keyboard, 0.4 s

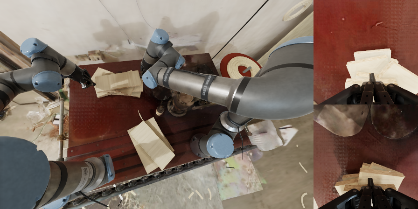R -29 659 424, -28 96 -8, 24 -1 -97, 0. L -324 656 348, 28 96 7, -25 0 97, 0. Camera 776, 10 94 33, 99 -11 0

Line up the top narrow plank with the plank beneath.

R> a5 r1 s17 e7 x1 L> a11 w19 e7
